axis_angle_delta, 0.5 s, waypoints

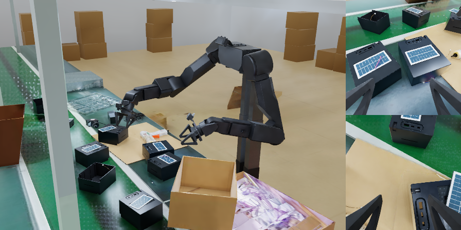R 618 -158 124, 44 37 -81, 65 -76 1, 67. L 381 166 139, 85 -24 -46, -27 -96 0, 84. Camera 971 1695 867, -31 -89 -34, -94 33 0

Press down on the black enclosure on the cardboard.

right position: 3.5 -5.6 -0.6; rotation: 0.16 -0.13 -0.98 12.1; gripper: 6.8
left position: 0.0 0.3 0.5; rotation: -0.09 -0.97 0.24 0.8; gripper: 8.5
